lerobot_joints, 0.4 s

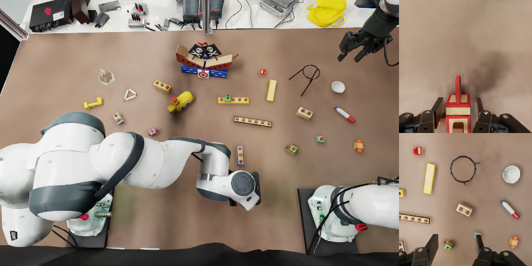R joints 2 -6 -1 -116 4 103 0, 491 -505 349, -13 6 -99, -3 -100 -6, 55. L joints -68 40 -18 -107 20 144 -9, 47 -102 20, -1 -1 -100, -100 -1 1, 49. Camera 10 0 946, 31 4 -95, 1 -100 -4
{"right_j1.pos": 2.2, "right_j2.pos": -6.2, "right_j3.pos": -1.1, "right_j4.pos": -115.7, "right_j5.pos": 3.7, "right_j6.pos": 102.5, "right_j7.pos": -0.2, "right_grip.pos": 63, "left_j1.pos": -68.3, "left_j2.pos": 39.6, "left_j3.pos": -18.1, "left_j4.pos": -107.2, "left_j5.pos": 19.7, "left_j6.pos": 143.9, "left_j7.pos": -8.8, "left_grip.pos": 56}

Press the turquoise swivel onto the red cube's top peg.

{"right_j1.pos": 0.0, "right_j2.pos": -14.2, "right_j3.pos": -2.3, "right_j4.pos": -142.0, "right_j5.pos": 3.0, "right_j6.pos": 117.0, "right_j7.pos": 3.4, "right_grip.pos": 63, "left_j1.pos": -63.7, "left_j2.pos": 25.4, "left_j3.pos": -21.3, "left_j4.pos": -116.7, "left_j5.pos": 14.4, "left_j6.pos": 139.4, "left_j7.pos": -8.2, "left_grip.pos": 56}
